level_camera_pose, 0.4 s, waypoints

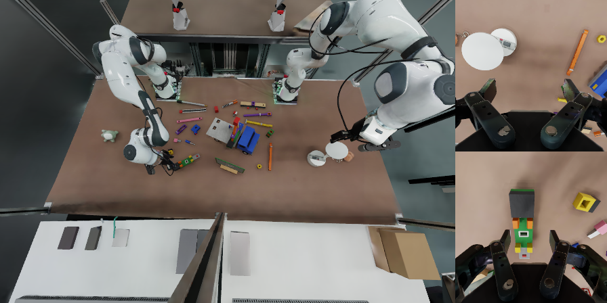R -359 945 245, 21 97 14, -51 -1 86, 60. L 526 617 259, 3 100 4, -99 4 -10, 85. Camera 1053, 0 95 31, 100 0 0
R410736311521597514449499586060 L632654315503600504401504490085

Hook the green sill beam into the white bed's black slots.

R413741308522597512451500587060
